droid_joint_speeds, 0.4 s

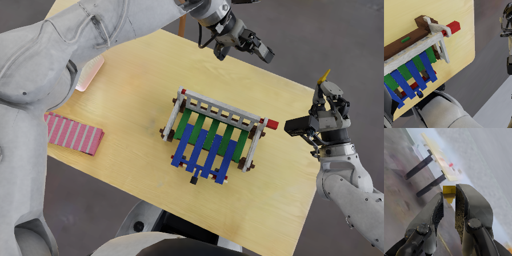R joints 4 -37 -33 -97 -58 45 -15, 567 -152 307, 83 54 16, 17 -51 84, 11. L joints -15 -67 11 -53 -52 9 -68, 551 41 329, 0 -64 -77, -17 -76 63, 119. Camera 204 42 920, 22 9 -97, 39 -92 0

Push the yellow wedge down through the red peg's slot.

[-0.44, -0.11, 0.77, -0.82, 0.35, 0.51, 1.32, 1.00, 0.00, 0.00, 0.00, 0.00, 0.00, 0.00, 0.00, 0.00]
